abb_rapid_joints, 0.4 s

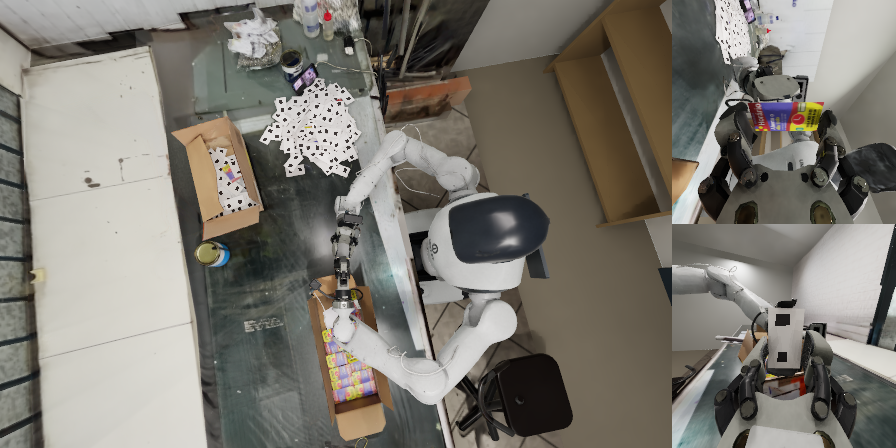R joints -32 -43 18 -93 -38 -30 -42, 440 -22 287, 20 84 50, 96 -26 6, 48. L joints 157 57 -139 -81 -110 -33 -58, 444 -10 287, -10 -100 1, -3 1 100, 90. Camera 475 48 1388, -2 -17 -99, -99 12 0
T_ROB_R: MoveAbsJ [-31.9,-43.3,18.4,-93.0,-38.2,-29.6,-42.1], vmax, fine, tool0;
T_ROB_R: g_MoveTo 47.5;
T_ROB_L: MoveAbsJ [156.8,56.8,-139.2,-81.0,-109.9,-33.5,-58.0], vmax, fine, tool0;
T_ROB_L: g_MoveTo 89.6;

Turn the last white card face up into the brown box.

T_ROB_R: MoveAbsJ [-32.3,-39.2,18.6,-94.0,-38.5,-32.2,-44.0], vmax, fine, tool0;
T_ROB_R: g_MoveTo 65.8;
T_ROB_L: MoveAbsJ [152.2,54.5,-136.2,-83.2,-106.6,-29.6,-56.9], vmax, fine, tool0;
T_ROB_L: g_MoveTo 70.1;
